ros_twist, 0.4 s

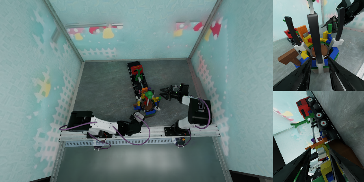R 300 -198 102, 41 87 -27, -40 -9 -91, 45. L 121 -31 131, 80 -53 -27, -58 -81 -12, 39. Camera -148 6 953, 48 0 -88, -2 -100 -1

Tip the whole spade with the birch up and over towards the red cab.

right_twist: {linear: {x: 0.005, y: 0.000, z: 0.003}, angular: {x: 0.00, y: -0.01, z: 0.00}}
right_gripper: {position: 0.045}
left_twist: {linear: {x: -0.001, y: -0.007, z: 0.006}, angular: {x: -0.04, y: -0.04, z: 0.00}}
left_gripper: {position: 0.040}
